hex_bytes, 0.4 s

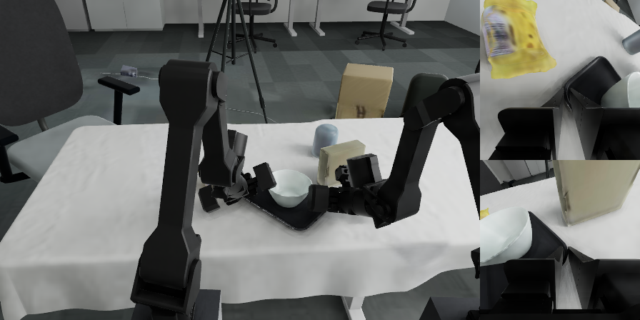R 237 591 699, -23 59 77, 97 22 13, 7. L 12 592 724, 22 74 63, 92 -38 13, 8. Camera 612, 0 56 83, 100 -1 0

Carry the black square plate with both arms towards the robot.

8287EF7BE8007F9809B228228347AF8157FD80CB2E
